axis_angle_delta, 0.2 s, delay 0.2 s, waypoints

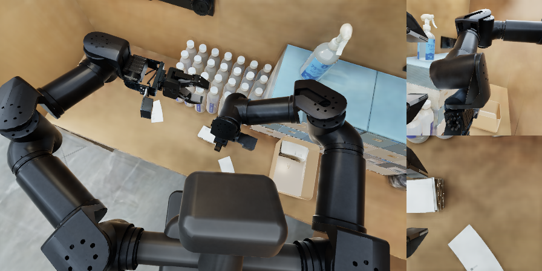R 353 -25 65, 5 1 -100, -94 33 -4, 72. L 412 58 392, -14 -97 -21, -12 23 -97, 72. Camera 111 37 962, 28 2 -96, 8 -100 0

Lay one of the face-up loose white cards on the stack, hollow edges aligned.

right position: -7.5 -2.8 5.2; rotation: 0.53 -0.85 -0.01 6.6; gripper: 7.3
left position: 0.0 0.0 0.0; rotation: 0.45 0.82 0.36 0.2; gripper: 7.3
